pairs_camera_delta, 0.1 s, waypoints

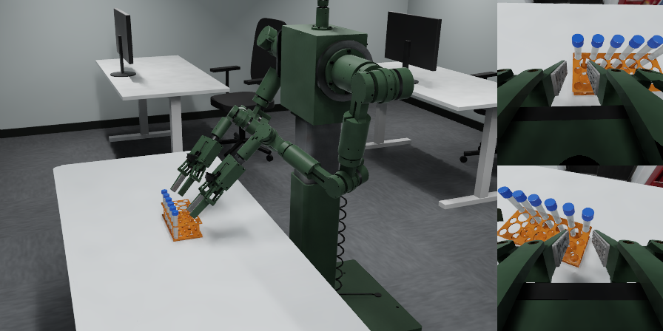R -248 85 2061, -55 81 -18, -62 -27 74, 39. L -179 146 1892, -67 74 3, -32 -33 89, 33. Base. Camera 883, 0 -94 -34

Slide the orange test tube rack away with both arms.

R: position x=-1 y=+7 z=+2 rotation rx=-0.2 ry=+0.3 rz=-0.2 grip=+2 | L: position x=-3 y=+6 z=+2 rotation rx=+0.4 ry=-0.4 rz=+0.4 grip=+3 | base forward=+0 left=+0 turn_left=+0.0
